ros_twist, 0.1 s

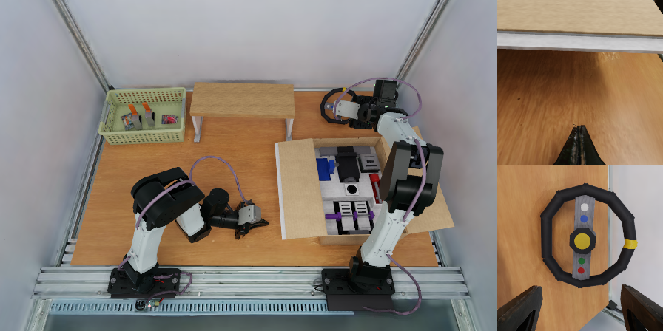R 534 -347 134, 70 13 -70, 71 -8 70, 57. L 169 -43 27, -1 -95 -32, -100 -1 4, 0. Camera -167 3 961, 50 0 -86, 0 -100 0

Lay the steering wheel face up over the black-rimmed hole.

right_twist: {linear: {x: 0.006, y: -0.001, z: -0.072}, angular: {x: 0.01, y: 0.03, z: -0.01}}
right_gripper: {position: 0.058}
left_twist: {linear: {x: 0.003, y: -0.004, z: 0.003}, angular: {x: 0.00, y: 0.00, z: 0.00}}
left_gripper: {position: 0.000}
